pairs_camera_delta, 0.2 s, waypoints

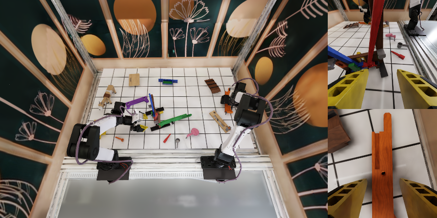R 467 -51 1107, 11 7 99, 98 18 -12, 63. L -109 85 938, 91 15 38, 7 86 -50, 54. Camera 951, -1 -51 -86

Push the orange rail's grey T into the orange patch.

R: position x=+1 y=-9 z=+3 rotation rx=+1.4 ry=+0.4 rz=-0.4 grip=+1 | L: position x=+0 y=+1 z=+0 rotation rx=-0.3 ry=-0.3 rz=-0.1
